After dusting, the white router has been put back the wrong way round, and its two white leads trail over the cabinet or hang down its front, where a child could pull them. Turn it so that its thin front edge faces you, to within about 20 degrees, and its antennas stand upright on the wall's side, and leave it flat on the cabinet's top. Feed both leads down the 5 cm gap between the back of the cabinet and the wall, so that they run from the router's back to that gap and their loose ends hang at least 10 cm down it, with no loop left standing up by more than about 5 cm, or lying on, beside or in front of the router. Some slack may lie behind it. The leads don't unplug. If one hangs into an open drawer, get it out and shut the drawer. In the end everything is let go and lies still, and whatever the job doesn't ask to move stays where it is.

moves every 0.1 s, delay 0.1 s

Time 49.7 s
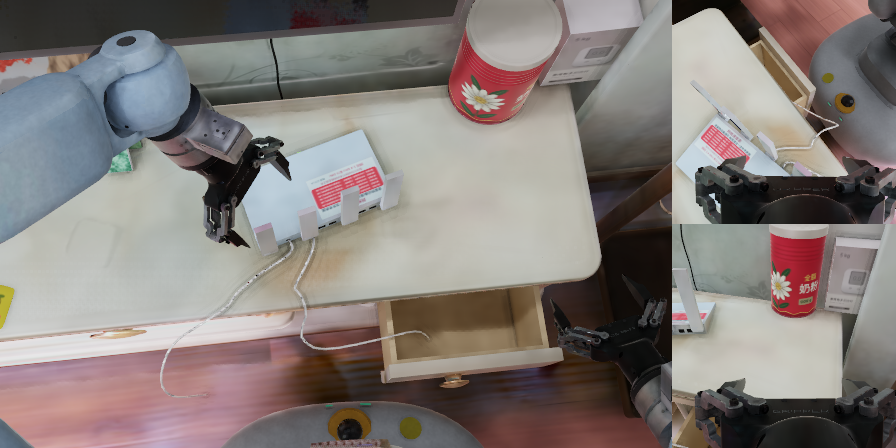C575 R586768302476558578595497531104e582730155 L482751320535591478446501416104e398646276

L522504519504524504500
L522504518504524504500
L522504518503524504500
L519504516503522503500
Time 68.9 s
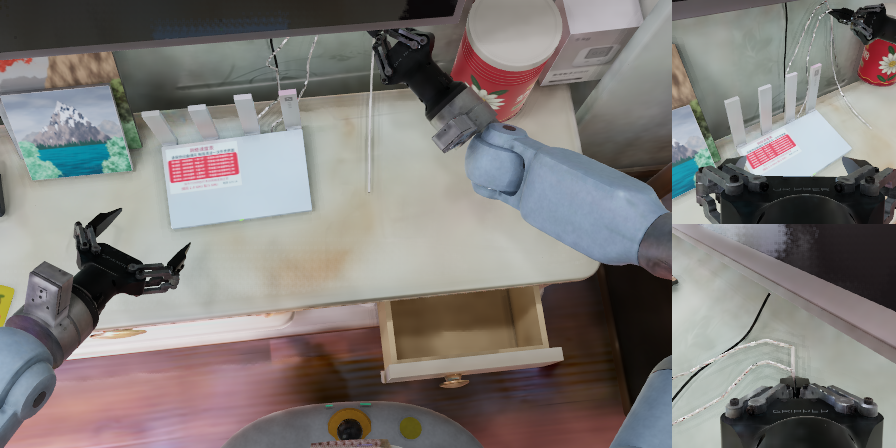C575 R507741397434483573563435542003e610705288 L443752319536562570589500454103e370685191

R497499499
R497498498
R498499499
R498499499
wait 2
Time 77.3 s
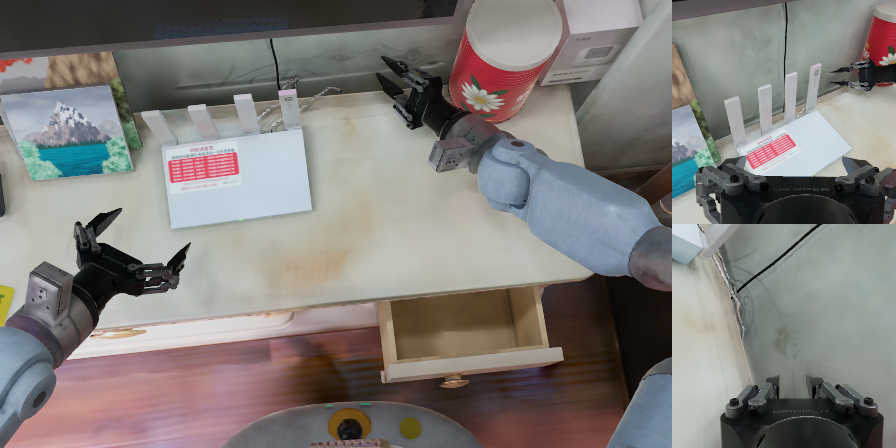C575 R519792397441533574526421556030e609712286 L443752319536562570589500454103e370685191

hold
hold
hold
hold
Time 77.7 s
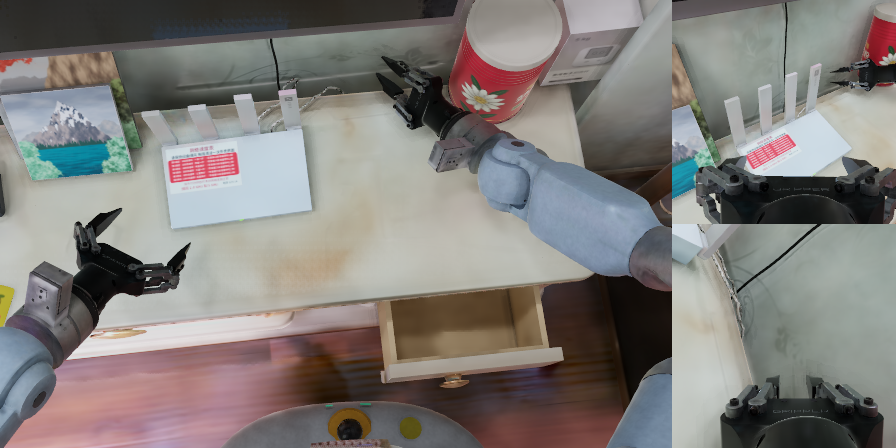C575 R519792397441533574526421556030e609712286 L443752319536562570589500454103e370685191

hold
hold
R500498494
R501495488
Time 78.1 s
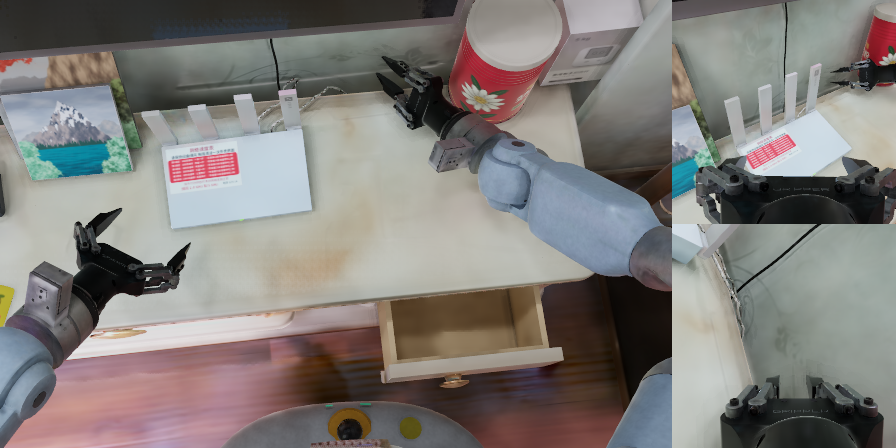C575 R519792397441533574526421556030e610711286 L443752319536562570589500454103e370685191

R502490473498500501500
R503485462496501503500
R507484452490503508500
R509485448484505512500e537492465
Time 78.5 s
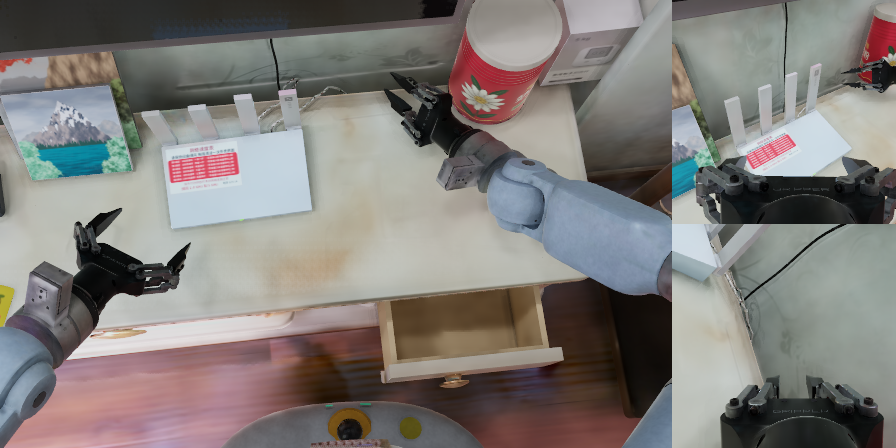C575 R522789386442535574529425559030e618708280 L443752319536562570589500454103e370685191

R514487448479507515494e537493460
R515488448476507517494
R517488449476507517491
R518486451477508517494
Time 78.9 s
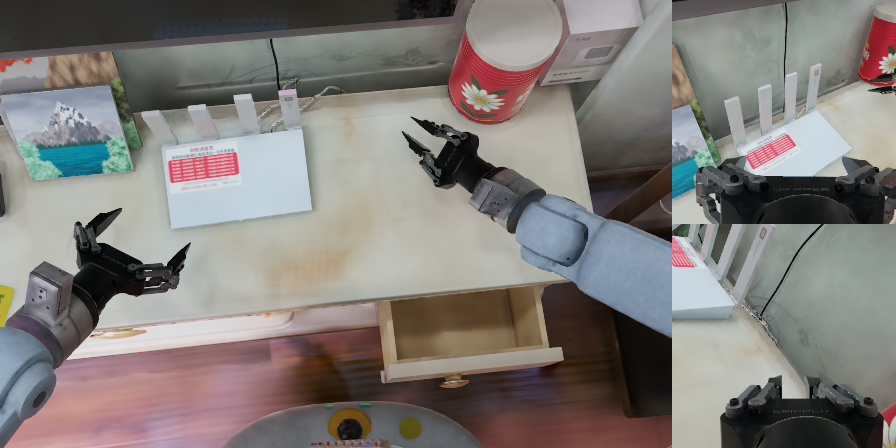C575 R530785366441544568550454573024e631703264 L443752319536562570589500454103e370685191

R518489450477508516493
R518490449478508515495e522483458
R520494446483507511493e520482456
R521499442488507506495
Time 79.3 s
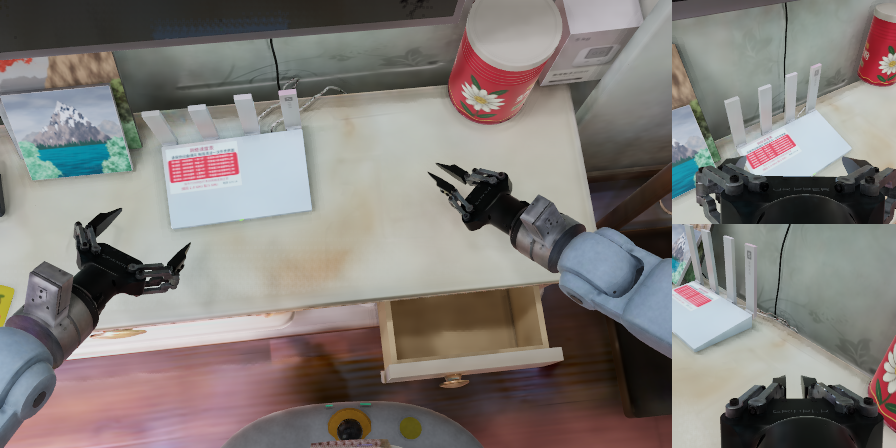C575 R539781346439550561566491574016e640694248 L443752319536562570589500454103e370685191

R521504436492507501494
R522507433494506498500
R522510431494505498500
R523510432495506497500
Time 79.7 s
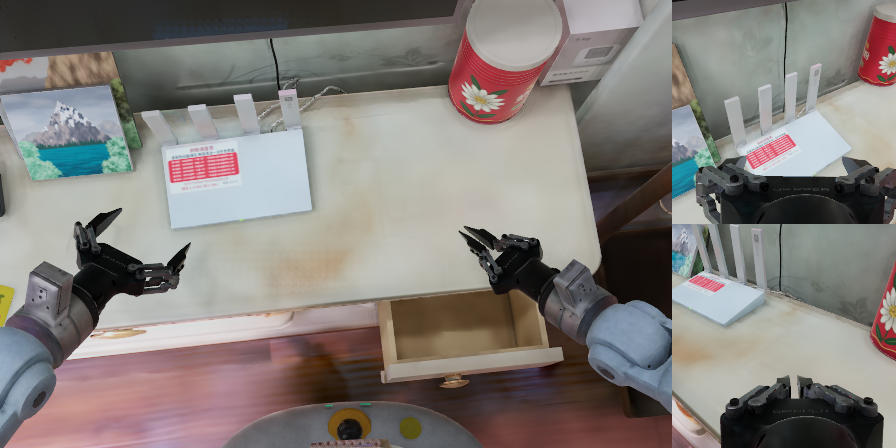C575 R549783321445556562574499567009e645683232 L443752319536562570589500454103e370685191

R521515435495506497500
R519520437495506498500
R517532445497505499491
R516542450497505500491
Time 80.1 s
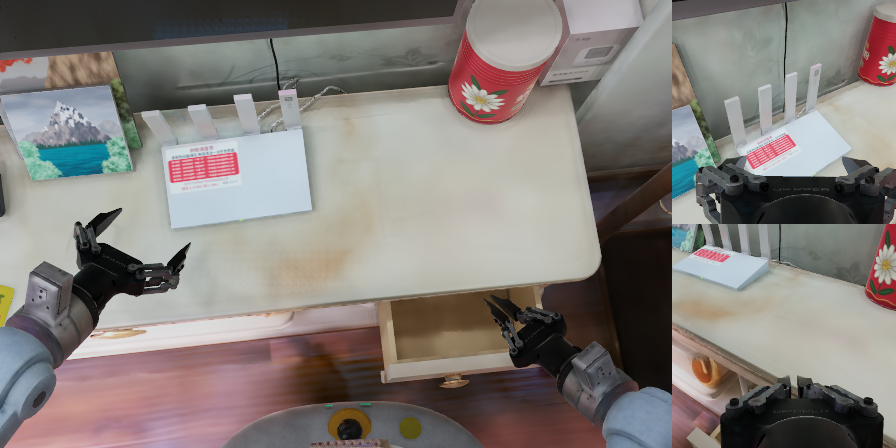C575 R557789297452560564579498561006e646676225 L443752319536562570589500454103e370685191

R515551454497504500500
R515553456498504499500
R514555461498503499500
R512555465498502499500e494545502
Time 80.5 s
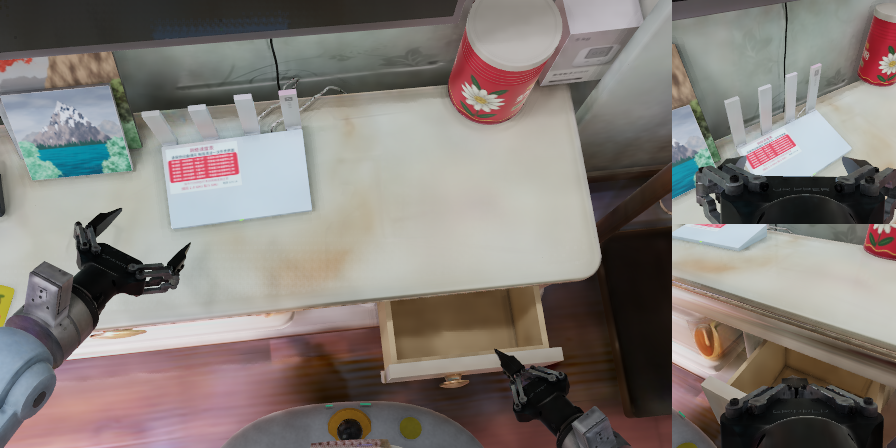C575 R562807280456561566583500556000e645686230 L443752319536562570589500454103e370685191

R509554477e492545496
R507553484
R504548492
R504544495
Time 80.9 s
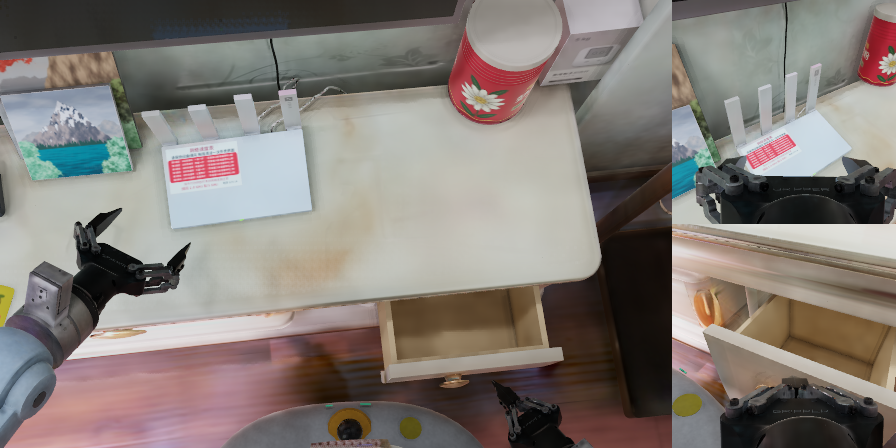C575 R564830271457562566584500555000e642704231 L443752319536562570589500454103e370685191

R503531497
R502520498e495516492
R501510499e498508491
R500504499
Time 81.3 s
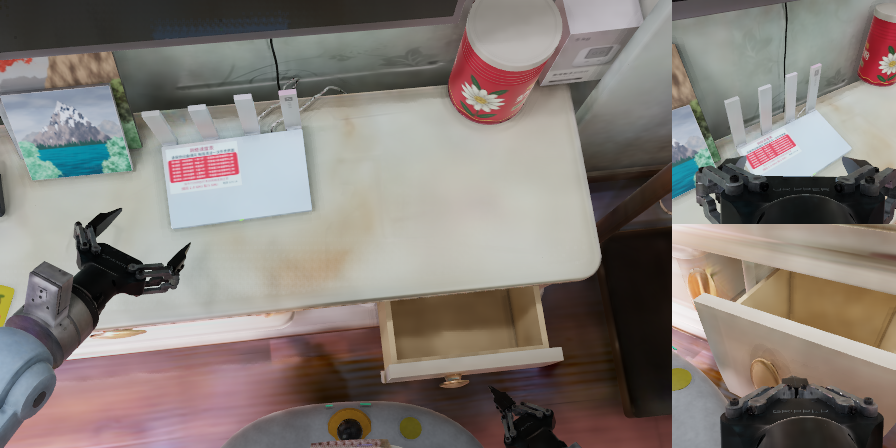C575 R565839271457562566584499555000e639712231 L443752319536562570589500454103e370685191

R498501499
R497500500
R498500500
R498500500
R498500499
hold
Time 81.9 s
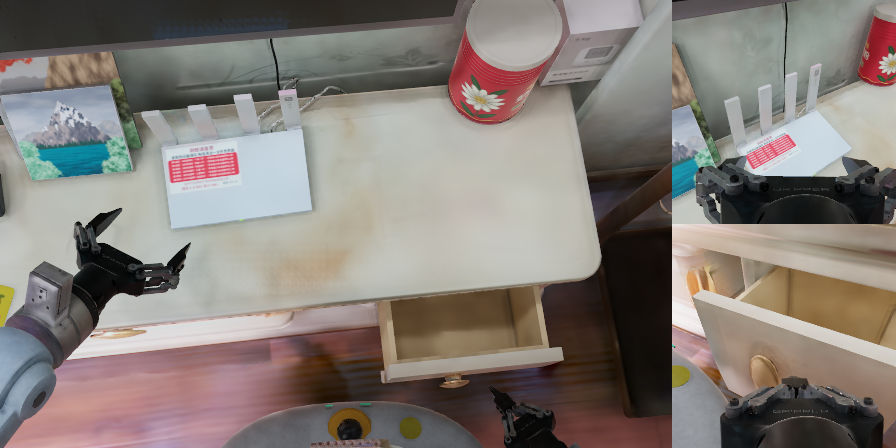C575 R565839271457562566584499555000e639713230 L443752319536562570589500454103e370685191

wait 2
R499503503501502501500
R500506506502503501500
R501512511503503502500
R504516515504504502500
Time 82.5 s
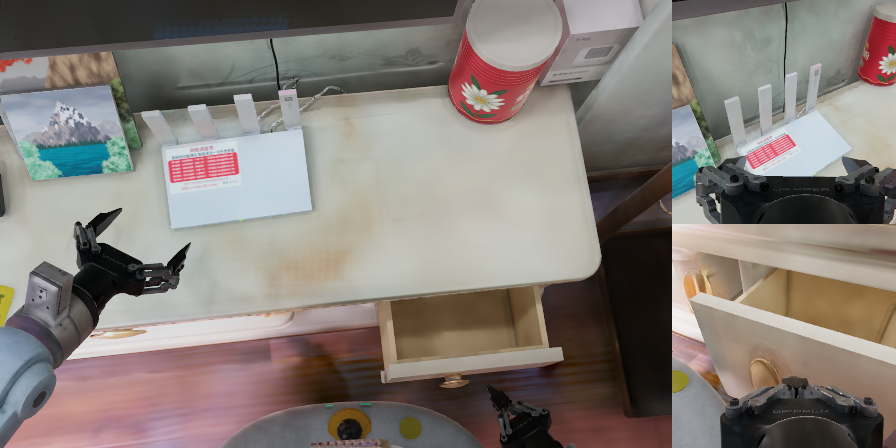C575 R564841273458559569586500552000e637717229 L443752319536562570589500454103e370685191

R503515517503503502500e492517491
R503511517502502501500e495512490
R504506523502503500500
R500503526502503501500
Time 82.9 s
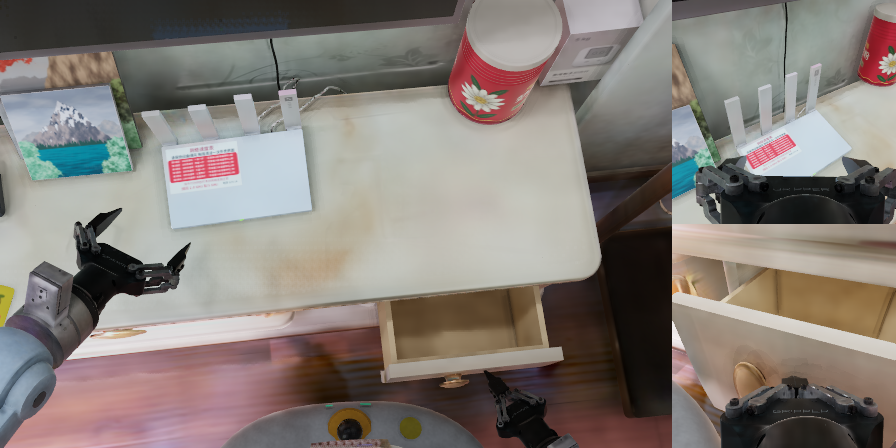C575 R565846278459556572587501549000e634722227 L443752319536562570589500454103e370685191

R498498537504505501500
R497496544506507502500e493512493
R497496546506507502500e492515490
R498496544505507502500
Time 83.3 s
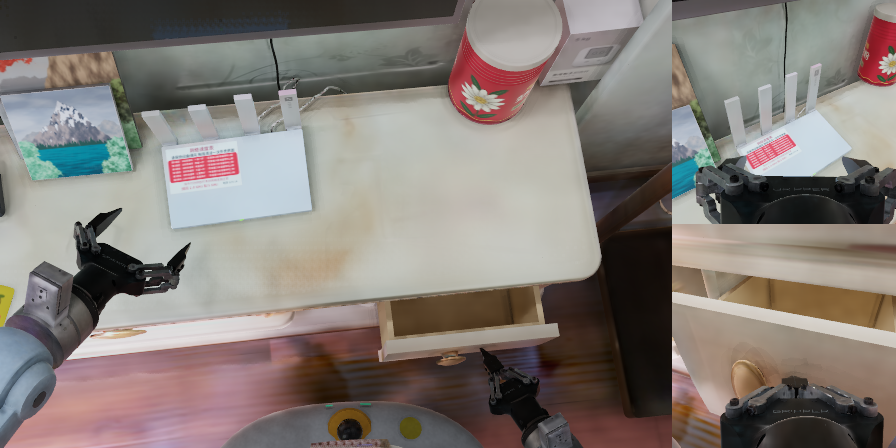C575 R563846290463553576590500543000e632726227 L443752319536562570589500454103e370685191

R499497541505507502500
R499497542505507502500
R500497536505505501500e490514493
R501497528504504500500e492512489
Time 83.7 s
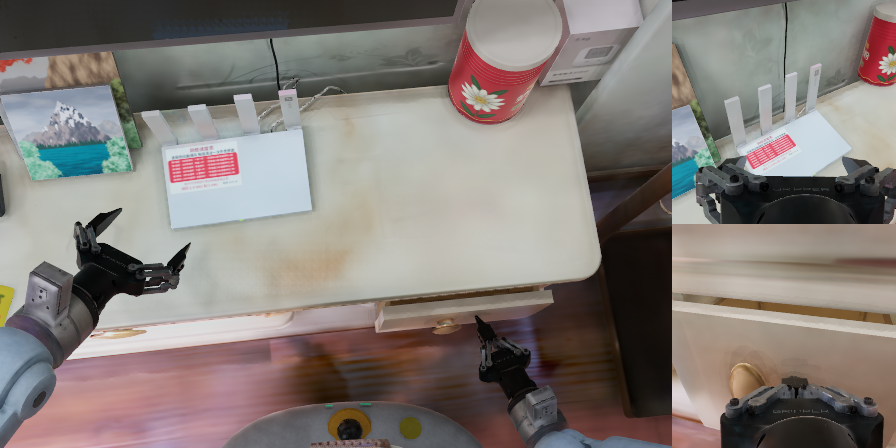C575 R562846305469547583594501535000e628732226 L443752319536562570589500454103e370685191

R503498515502503500500
R503499506
R503499504
R503499504
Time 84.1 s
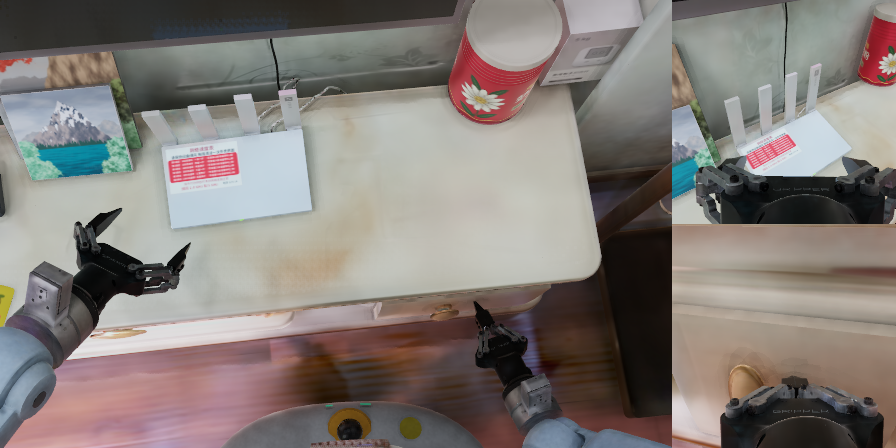C575 R562846308470546584594500533000e626734224 L443752319536562570589500454103e370685191

R503499504
R503499503
R502499503
R502499503
R502499502
R502499502
R501499504
R501499507
R500499507
R499499506e498503493
R498500505e498504491
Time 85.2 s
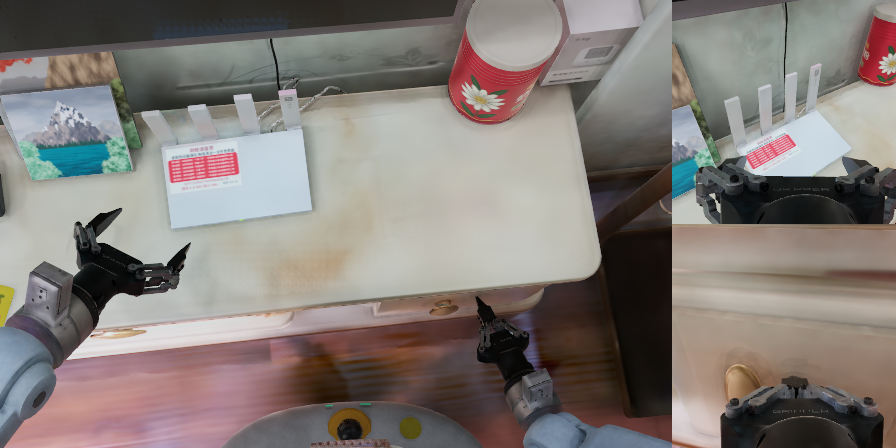C575 R563846311471546584594500533000e626734224 L443752319536562570589500454103e370685191

R498500505
R498500504
R498500504
R498500505
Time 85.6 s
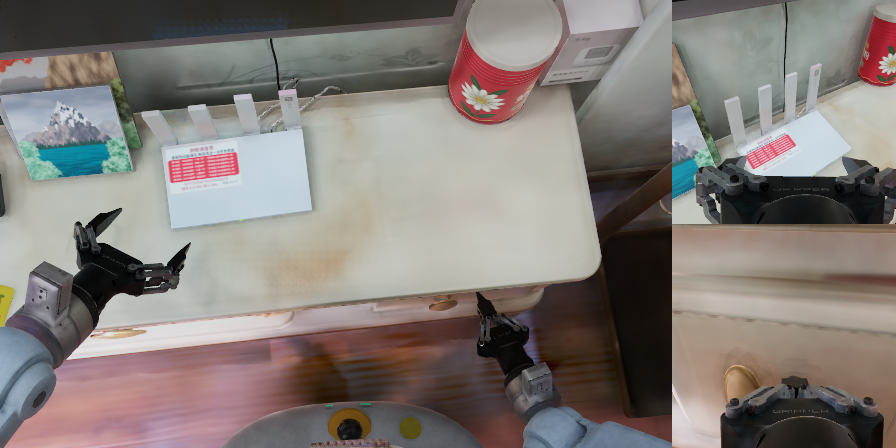C575 R563845313471546584595500533000e626735223 L443752319536562570589500454103e370685191

R498500506e496505493
R497500507e496505491
R498500505
R497501504
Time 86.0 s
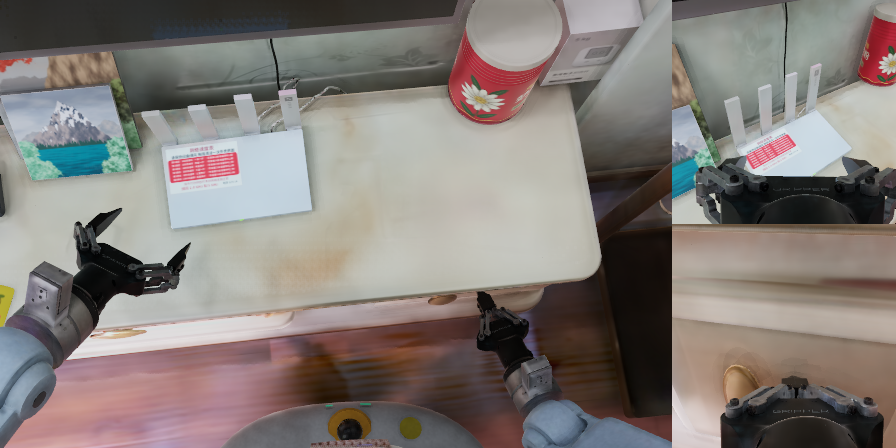C575 R563845316471546584594500533000e625736221 L443752319536562570589500454103e370685191

R500500500
R500500500
hold
hold
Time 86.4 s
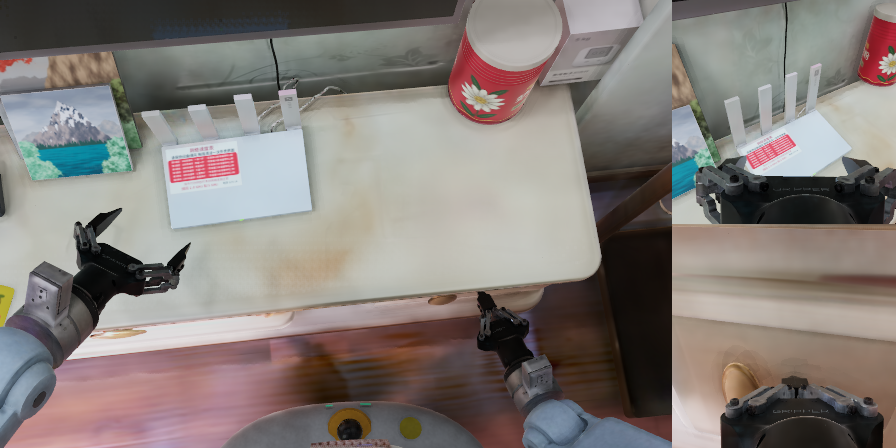C575 R563846316471546584594500533000e625736221 L443752319536562570589500454103e370685191

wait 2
R500498494500500500514
R501497489500500500506
R503491473499499500509
R504487458
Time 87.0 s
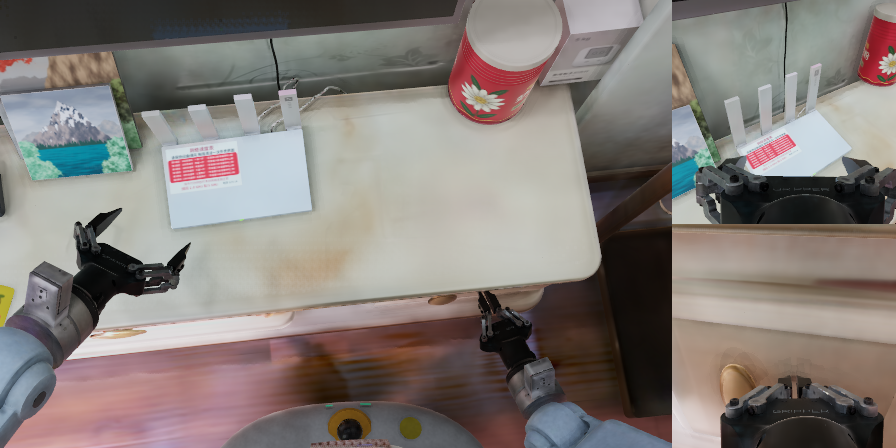C575 R565843313472545585595499532006e627732219 L443752319536562570589500454103e370685191

R507480447496496499526e522467476
R508474443494494499523e526457477
R512468448494494499536
R510468450494494500525
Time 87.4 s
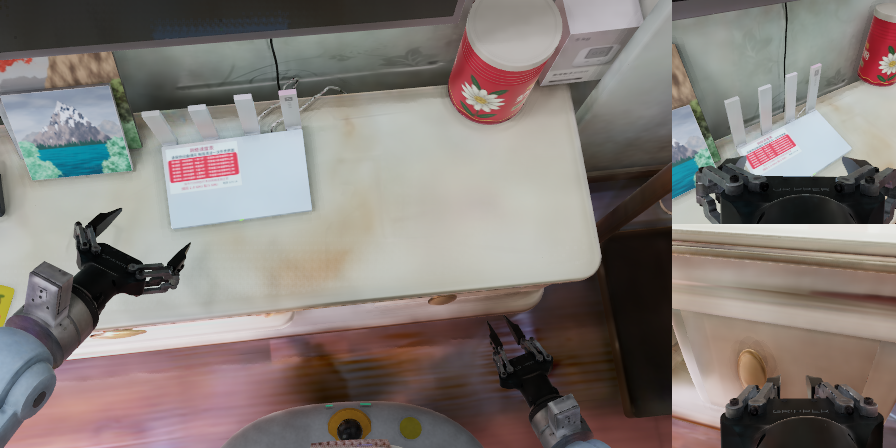C575 R570835297469549581593498536033e634721213 L443752319536562570589500454103e370685191

R504476462496496500523
R500487471496497500511
R496495482497498501506
R497500489e501496494
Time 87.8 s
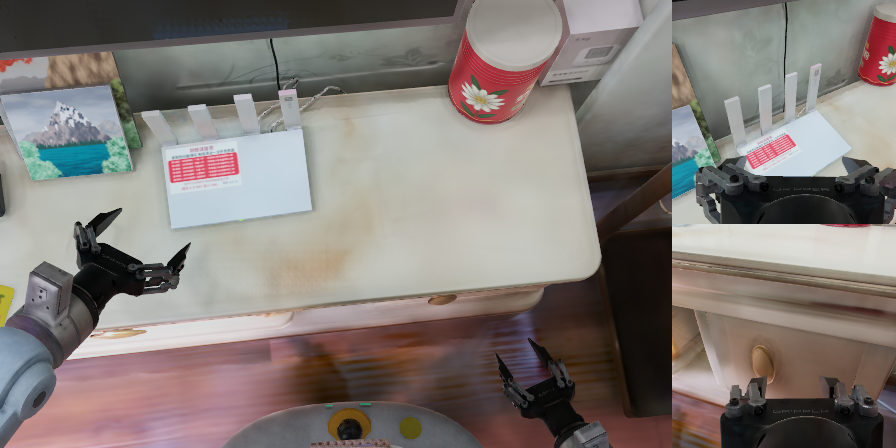C575 R573826286466553578591498540059e641708214 L443752319536562570589500454103e370685191

R495502491e499501492
R495502492
R495502492
R495502492
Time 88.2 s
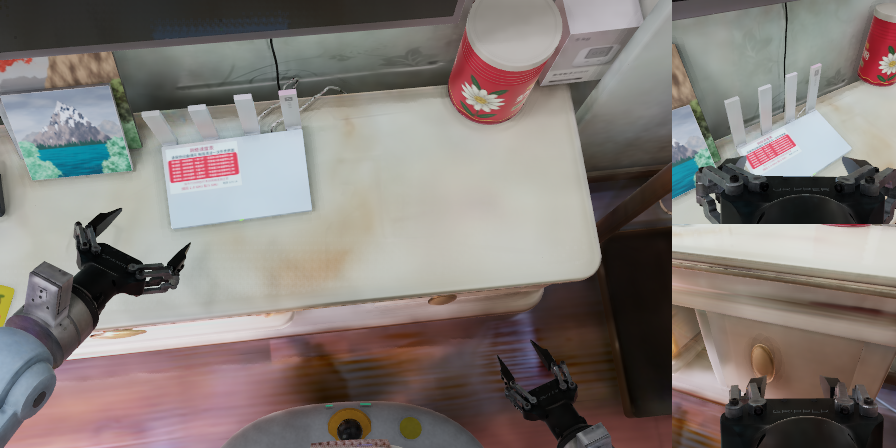C575 R574826285466553578591498541060e641707212 L443752319536562570589500454103e370685191

R496501495
R498501496
R499501498
hold
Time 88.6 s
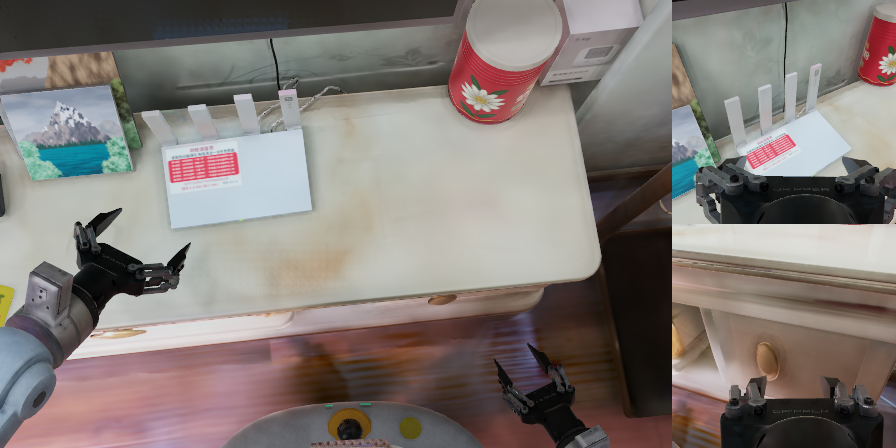C575 R572826284465554577591499541060e641707212 L443752319536562570589500454103e370685191

hold
hold
hold
hold
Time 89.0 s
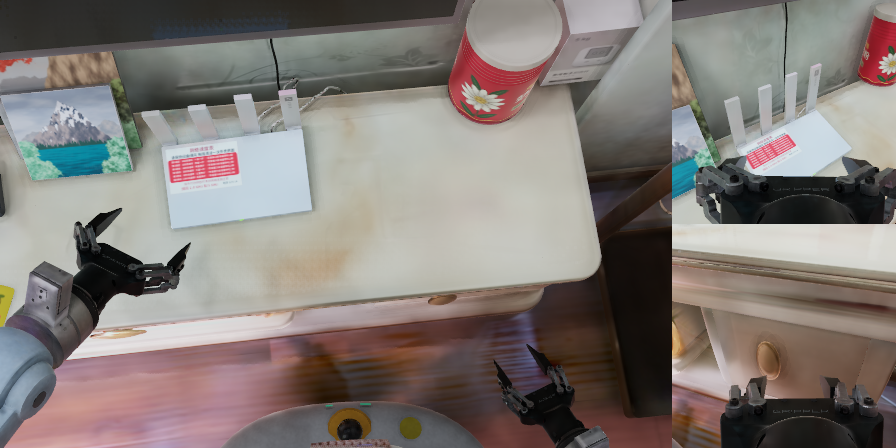C575 R572826284465554577591500541060e641707212 L443752319536562570589500454103e370685191

hold
hold
hold
hold
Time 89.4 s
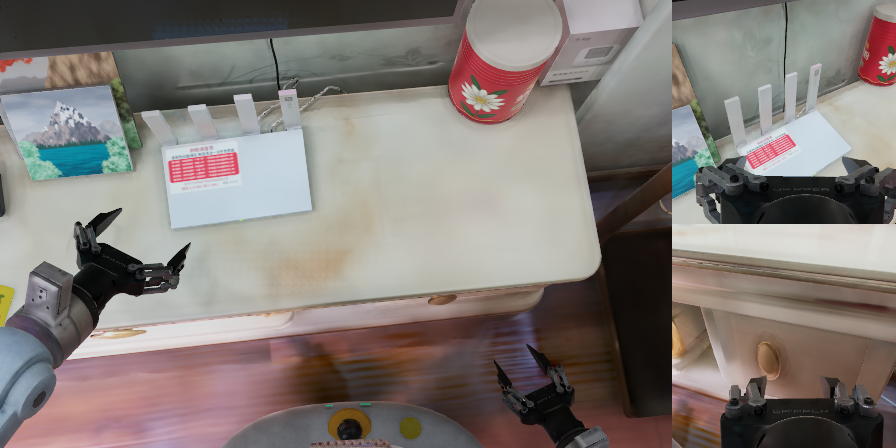C575 R572826284465554577591500541060e641707212 L443752319536562570589500454103e370685191

hold
hold
hold
hold
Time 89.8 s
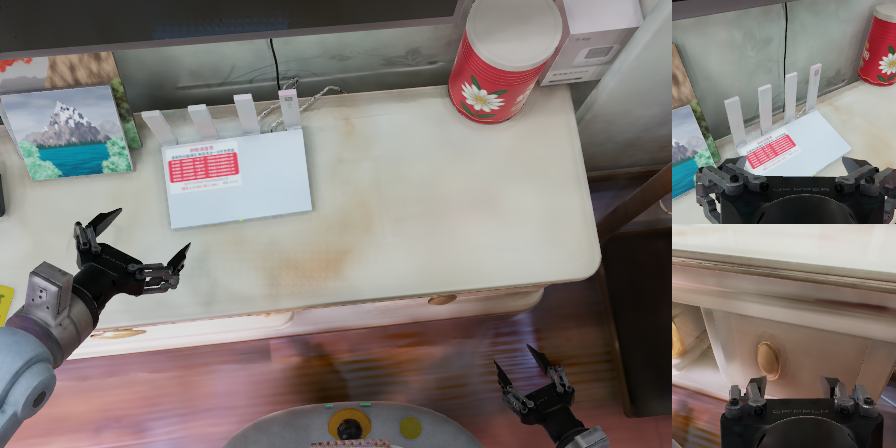C575 R572826284465554577591500541060e641707212 L443752319536562570589500454103e370685191

done
